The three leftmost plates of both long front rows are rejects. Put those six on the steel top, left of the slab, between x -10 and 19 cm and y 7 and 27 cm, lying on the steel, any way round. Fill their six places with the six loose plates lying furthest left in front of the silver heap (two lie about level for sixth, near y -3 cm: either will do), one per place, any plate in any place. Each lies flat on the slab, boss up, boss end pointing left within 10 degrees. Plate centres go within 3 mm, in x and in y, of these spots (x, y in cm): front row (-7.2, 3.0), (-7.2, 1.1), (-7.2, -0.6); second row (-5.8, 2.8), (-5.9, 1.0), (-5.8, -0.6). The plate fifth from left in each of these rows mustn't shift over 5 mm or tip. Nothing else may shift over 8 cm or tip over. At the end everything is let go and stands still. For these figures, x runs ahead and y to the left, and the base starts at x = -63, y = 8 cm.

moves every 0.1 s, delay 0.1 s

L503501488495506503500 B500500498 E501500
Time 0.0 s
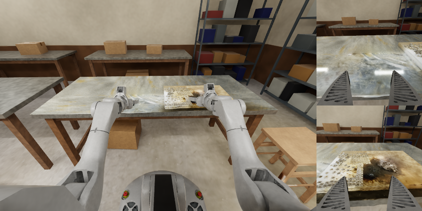C533 R569611442502542591600498499119e555591284 L451616440499545590600500501118e437591284 E500533

L505502475491511507500
L502500470490513509500
L502500470489513509500
L501500471489513509500
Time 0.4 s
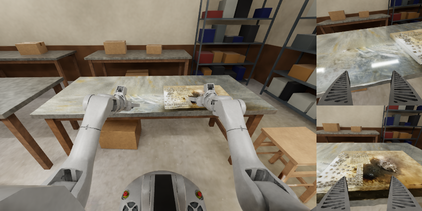C533 R569611442502542591600498499119e555591284 L454618429509557581598509483118e427587285 E500533

L501499471490513509500
L499499471490513509500
L499499471490513509500
L488497472489511512500e434416518
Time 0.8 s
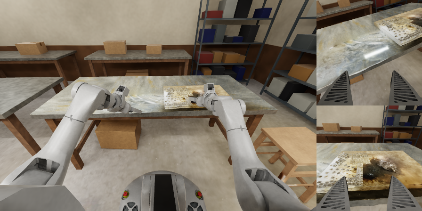C533 R569611442502542591600498499119e555591284 L459619417520568570591513462118e411574289 E500533

L489498467487512513500e446410521
L485497463486514514500e455407521
L480494465487514514500e468411519
L476485477491511513500e482425516
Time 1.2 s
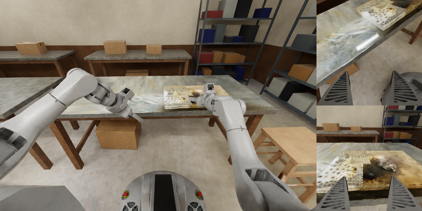C533 R569611442502542591600498499119e555591284 L462624401521583551579516440118e397550296 E500533

L488482483492511510500
L497484482492512508500
L498486481492512508500
L500487480492513508500
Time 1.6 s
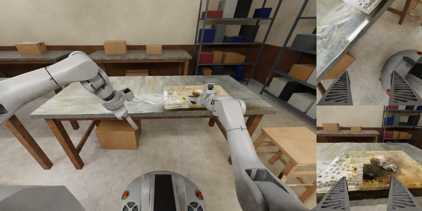C533 R569611442502542591600498499119e555591284 L460624388518593533564515425118e396528303 E500533

L502486482493513508500
L505488480493513508500
L507490478492513508500
L507490481493513507500e521463514
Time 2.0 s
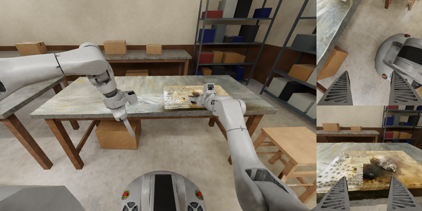C533 R569611442502542591600498499119e555591284 L461623376511598517547510412118e401514308 E500533

L506491485494511506500e520466512
L506488492496508504500
L504491498498505503500
L503496497498504502500
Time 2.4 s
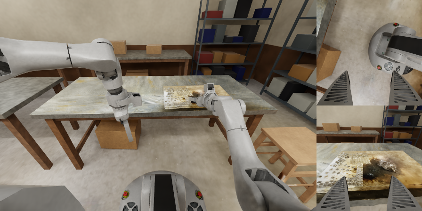C533 R569611442502542591600498499119e555591284 L462621370506600507536505407118e407504312 E500533

L502498494498504502500
L502498494498504502500e513481504
L502498494498504502500e515479504
L504493502500504502500
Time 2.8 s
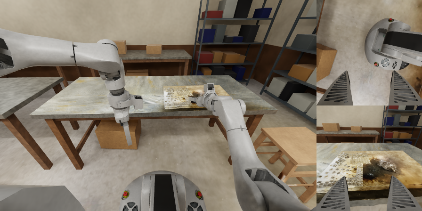C533 R569611442502542591600498499119e555591284 L462622366503600503531502405118e411500314 E500533

L503495499499503502500
L502499495498503502500
L501499497498503501500
Le508489501
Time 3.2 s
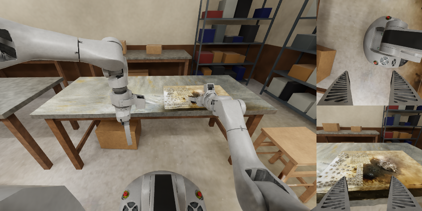C533 R569611442502542591600498499119e555591284 L463622364501600500526499404118e415496315 E500533

L500498502e506490500
L502496505
L501498502
hold
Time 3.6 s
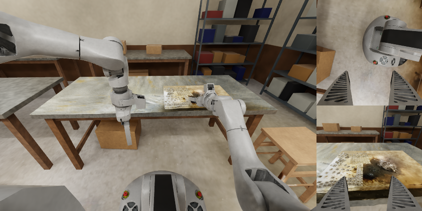C533 R569611442502542591600498499119e555591284 L463621364501600500526499403118e417493315 E500533

Le508487499
Le517476499
L502494507e523470497
L501496505e527470497
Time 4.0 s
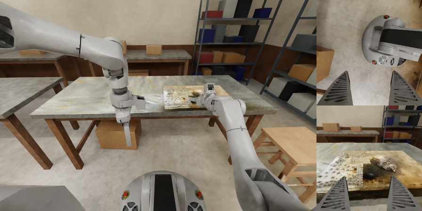C533 R569611442502542591600498499119e555591284 L463622363501600498526498403118e421488315 E500533

L500497505e530469496
L499496506e534469495
L497496507e538469494
L496496507502498500500e535474494
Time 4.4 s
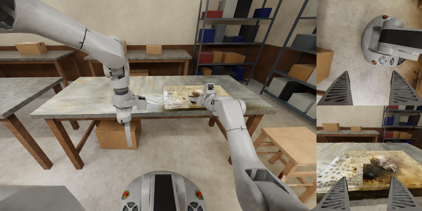C533 R569611442502542591600498499119e555591284 L464622362501600498524498403118e430480314 E500533

L495496508503498501500
L494498506502497501500
L494500501
L496500501
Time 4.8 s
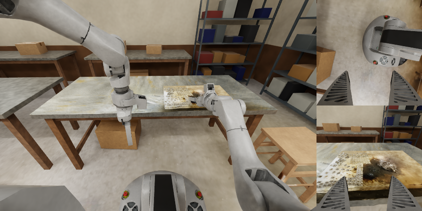C533 R569611442502542591600498499119e555591284 L464621364500600500526500403118e435476313 E500533

L498500502
hold
hold
hold
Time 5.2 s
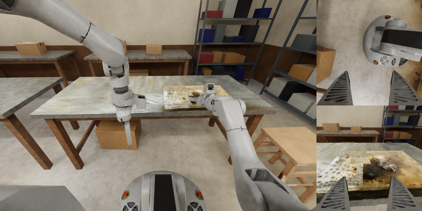C533 R569611442502542591600498499119e555591284 L464621364500600500526500403118e437475313 E500533

B505499498
B510498497
B514497495
B518495494
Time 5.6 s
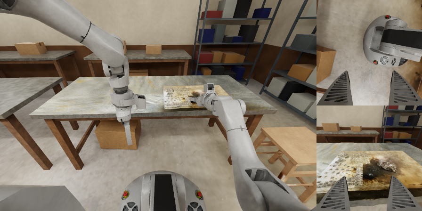C533 R569611442502542591600498498119e555591285 L464621365500600500526500403118e437475314 E500533

B520494494
B521493494
B522493494
B522493494
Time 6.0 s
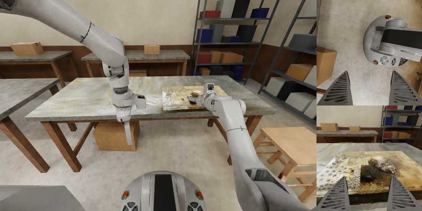C533 R569610442501542591600498499119e556590285 L465620364500600500527500404118e439474313 E500533

B522493494
B522493494
B522493494
B522493494
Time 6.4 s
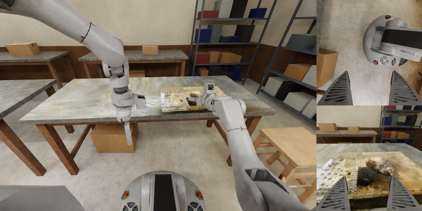C533 R569609443503542591600498498119e553589286 L463619367500600500525500403118e436473316 E500533

B522493494
B521493494
B521493494
B521493494
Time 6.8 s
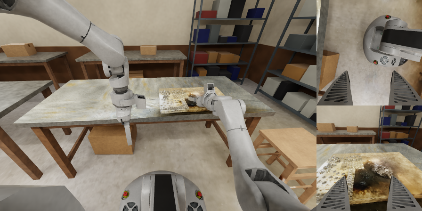C533 R567609443502542591600498498119e552589286 L461619366500600500526500403118e435473315 E500533

B521493494
B522493494
B522493494
B522493494
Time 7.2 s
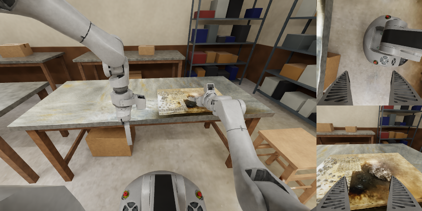C534 R569612441502542591600498498119e554592284 L463622364500600500526500403118e437476313 E500533

B522493494
B522493494
B521493494
B521493494
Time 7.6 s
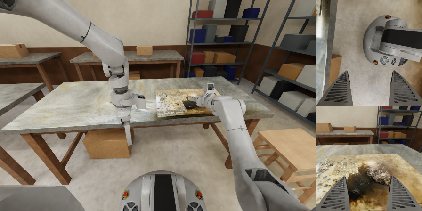C533 R571611440503542591600498498119e556592283 L465622364500600500526500403118e439475312 E500533

B521493494
B522493494
B522493494
B522493494
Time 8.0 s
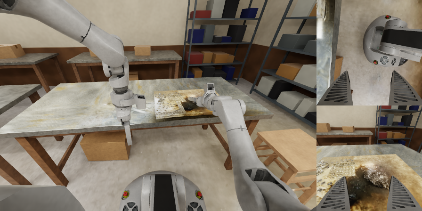C533 R568611443503542591600498498119e553591286 L463621367500600500526500403118e436475315 E500533

B522493494
B522493494
B522493494
B522493493
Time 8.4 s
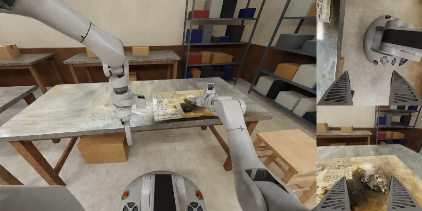C533 R571610441503542591600498497119e554591284 L464621366500600500525500403118e437474314 E500533

B522493494
B521493494
B521493494
B521493494
